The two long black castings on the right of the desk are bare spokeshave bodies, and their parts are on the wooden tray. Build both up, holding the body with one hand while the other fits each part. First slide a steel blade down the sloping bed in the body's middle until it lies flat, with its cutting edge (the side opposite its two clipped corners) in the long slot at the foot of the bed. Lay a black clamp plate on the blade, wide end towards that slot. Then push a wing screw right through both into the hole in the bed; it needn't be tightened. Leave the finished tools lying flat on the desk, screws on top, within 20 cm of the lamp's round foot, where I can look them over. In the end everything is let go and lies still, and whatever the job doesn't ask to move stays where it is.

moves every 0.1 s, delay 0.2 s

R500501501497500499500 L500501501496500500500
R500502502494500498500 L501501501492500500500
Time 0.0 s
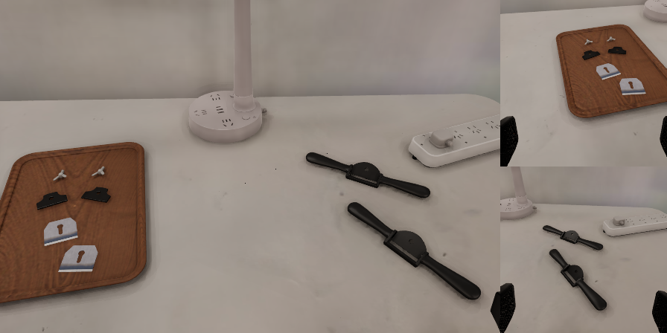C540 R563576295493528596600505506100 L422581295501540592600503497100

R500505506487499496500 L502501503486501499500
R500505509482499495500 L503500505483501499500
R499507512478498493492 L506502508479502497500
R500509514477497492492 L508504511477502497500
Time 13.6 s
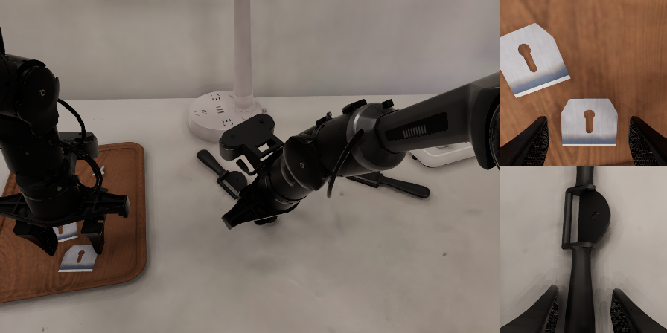C540 R505614361473581553581489558037 L443612338500600505600500502055

R504494501511499515500
R505494501510499516500
R505495500509499516500
R504496500508499515500
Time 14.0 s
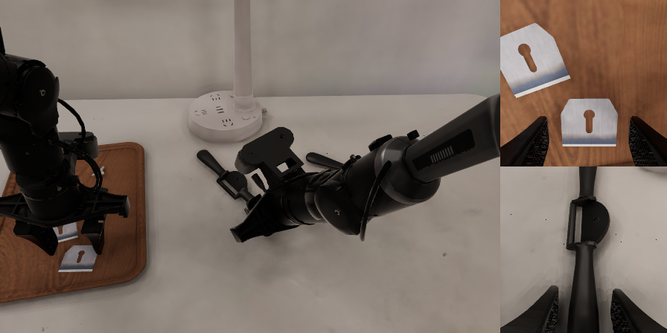C540 R505613360462569562581492559037 L444612338500600505600500502055

R503499500505499511500
R503502500503500508500
R503504500501500505500
R503504500500501503500
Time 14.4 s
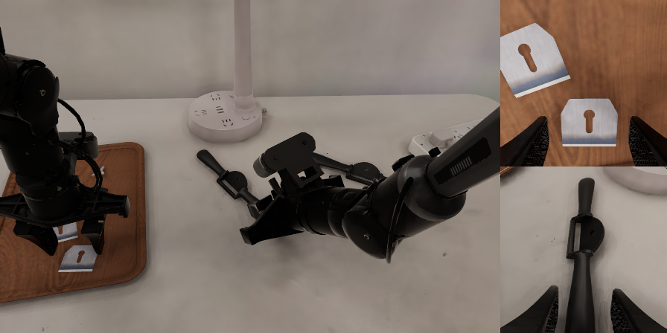C540 R506611359451555567580499560037 L443612338500600505600500502055

R503505501
R503505501
R503504501
R502502501
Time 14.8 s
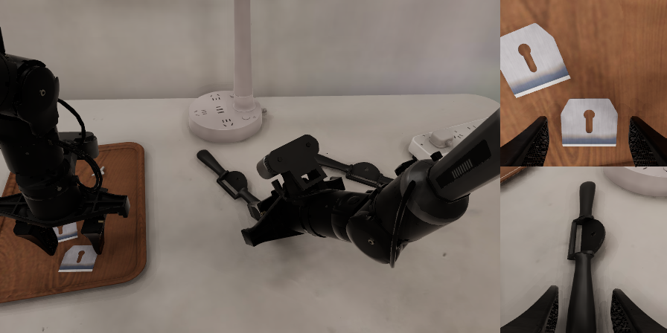C540 R506611359449554567580500560037 L443612338500600505600500502055

hold
hold
hold
hold
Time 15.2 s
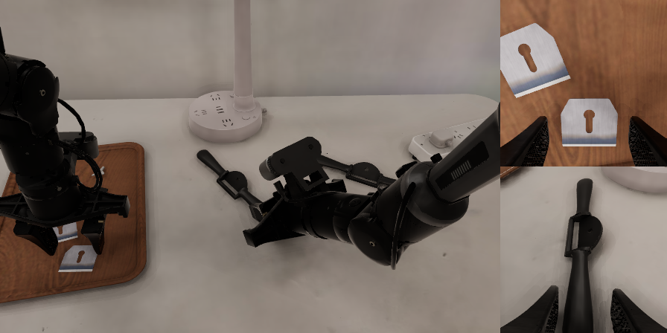C540 R507612359449554568580501559037 L443612338500600505600500502055

R499503499 L500503500
R497506498 L500506501500499500500
R496508497 L500508501
R496505497 L500507502
R496504498 L501507502
R495503498 L500508501
R495502498 L500507500
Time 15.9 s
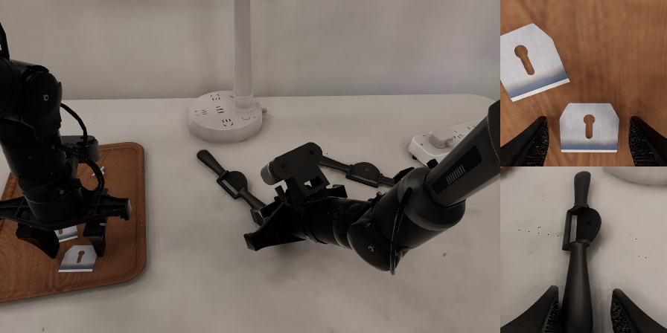C540 R507614359450554568581502558037 L444613339500600505600500502055

R495501498 L500505500
R496500499 L500504499
R496500499 L500503499
R496500499 L500503499
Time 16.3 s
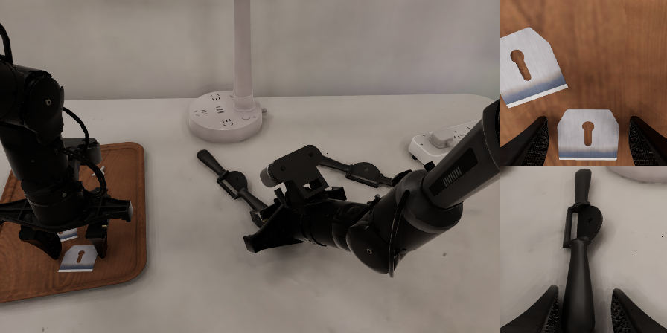C540 R507615359450554568581502558037 L444615339500600505600500502055

R496500499 L499503499
R497499499 L499503499
R498499499500500500495 L499502499500500500495
R499499500500500500495 L500501499500500500495
R499499500500500500494 L500501499500500500494
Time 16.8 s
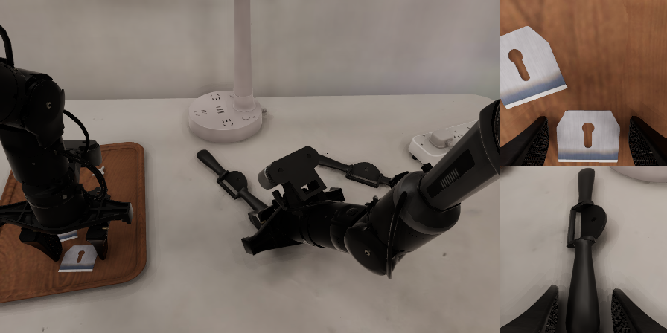C540 R506615359450554568581501559036 L444615339500600505600500502054

R500499500500500500494 L500501499500500500494
R500499500500500500494 L500501499500500500494
R500499501500500500494 L500501499500500500494
R500500500500500500494 L500501499500500500494
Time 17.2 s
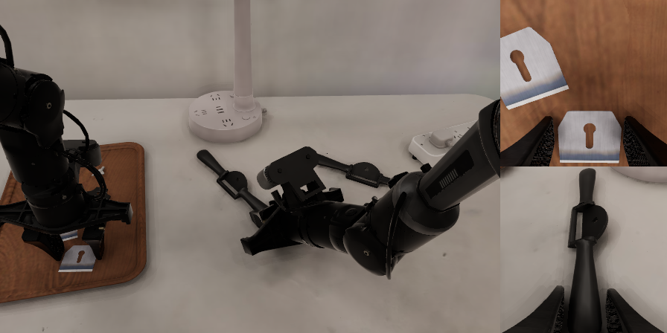C540 R506615359450554568581502559028 L443615339499600506600501502047

R500500500500500500494 L500501499500500500494
R500500500500500500494 L501501499500500500495
R500500500500500500494 L500501499499500500495
R500500500500500500495 L500501499499500500507
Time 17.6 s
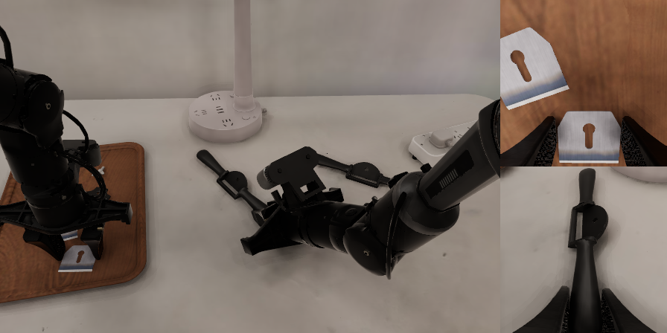C540 R506615359450554568581502559022 L443615339499600506600500502044

R500500500500500500495
R500500500500500500507
R500499501
hold
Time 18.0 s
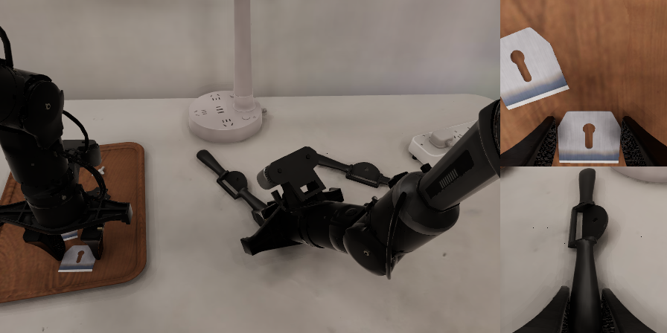C540 R506615359450554568581502559022 L443615339499600506600500502044

hold
L500491499
L500483499
L507469506503504498500
L514457513507509496500
L525459522512515494500
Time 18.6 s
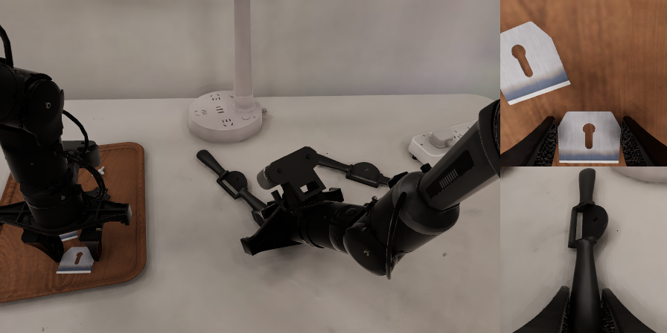C540 R506615359450554568581502559022 L443615338499600504600501502044

L533468526515519493500
L537479527516521493500
L538484530517521493500
L539485533519521493500
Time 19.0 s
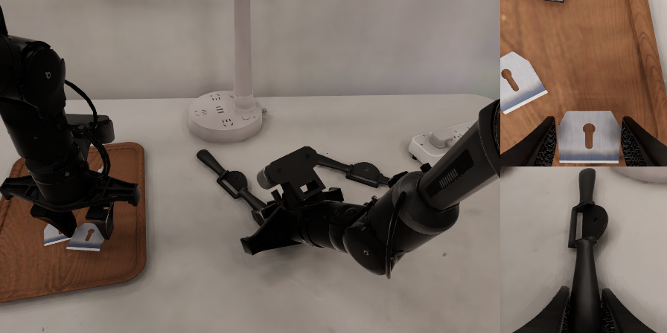C540 R506615359450554568581501559022 L449607342504599511599497487044

L540485534519521494500
L541487533519521495500
L541487533519520495500
L541487534520520496500
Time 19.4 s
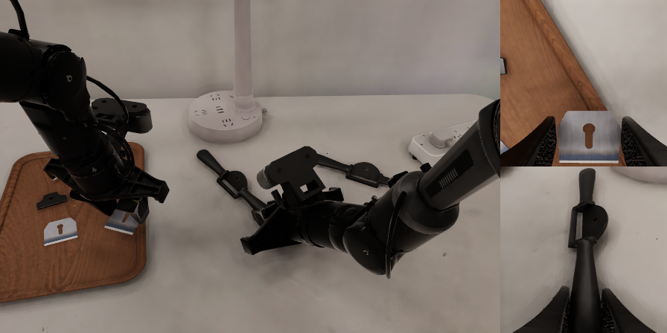C540 R506615359450554568581501559022 L461606350514596525593496463044

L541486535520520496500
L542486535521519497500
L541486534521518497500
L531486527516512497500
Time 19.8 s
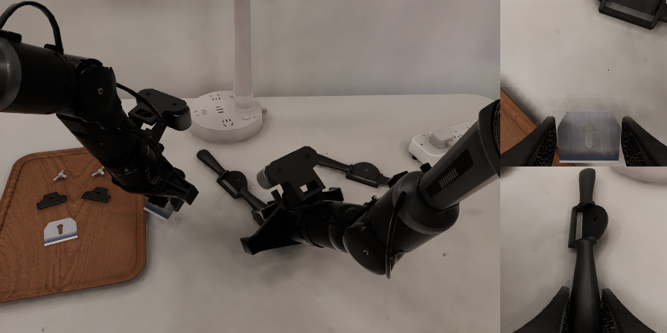C540 R506615359450554568581501559022 L473607358524590536582501442044

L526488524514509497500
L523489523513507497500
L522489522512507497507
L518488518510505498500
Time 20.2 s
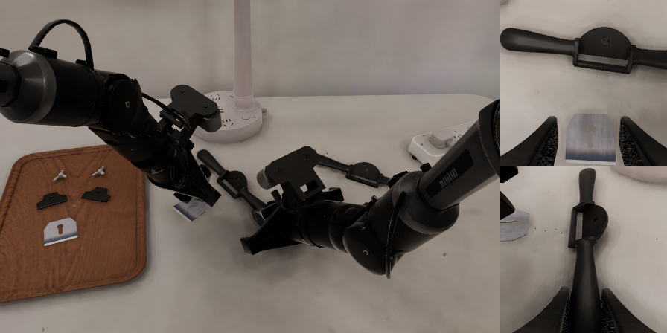C540 R506615359450554568581501559022 L482608365530585543572510431042

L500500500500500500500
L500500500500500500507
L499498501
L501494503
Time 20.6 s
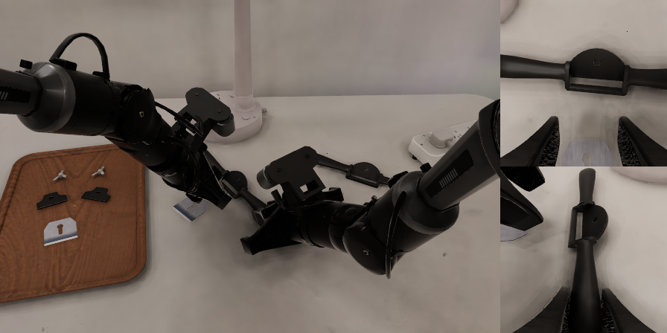C540 R506615359450554568581501559022 L485610367533583546568513428040

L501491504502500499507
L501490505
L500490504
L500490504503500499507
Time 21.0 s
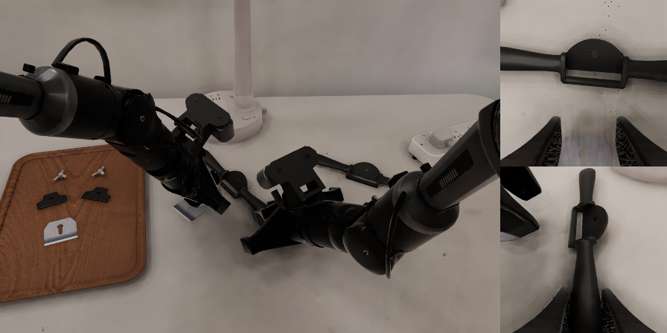C540 R506615359450554568581501559022 L485612366532584544568512428036

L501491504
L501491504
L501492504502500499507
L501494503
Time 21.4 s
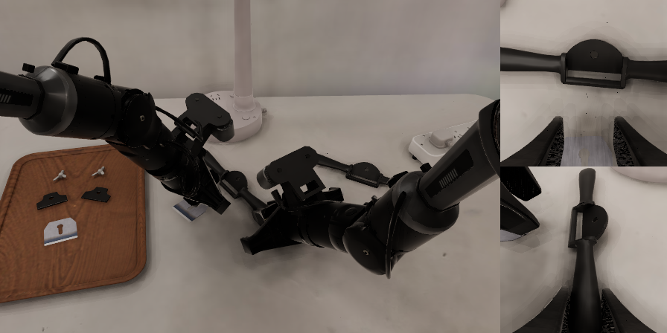C540 R506615359450554568581501559022 L485611366532584544568512428034

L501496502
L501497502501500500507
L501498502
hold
